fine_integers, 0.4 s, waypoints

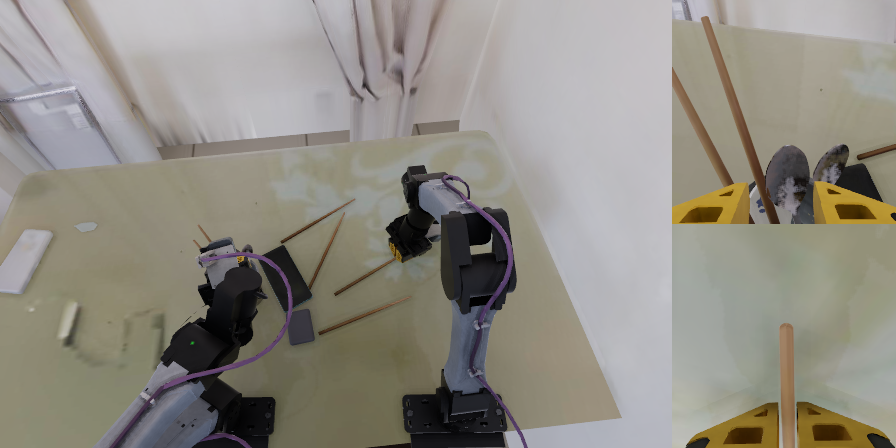R 353 -152 13, -13 22 -97, -86 -52 0, 3. L 253 207 189, 87 26 -42, 29 -96 2, 24. Camera -93 -16 915, 51 2 -86, -1 -100 -2
35261,-15195,1295,-26042,14718,3377,331,25332,20650,18888,-24996,-3831,-16062,2420

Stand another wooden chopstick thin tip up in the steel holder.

33756,-15679,4295,-26183,14822,3429,0,23837,21166,18888,-25158,-3387,-14738,2552
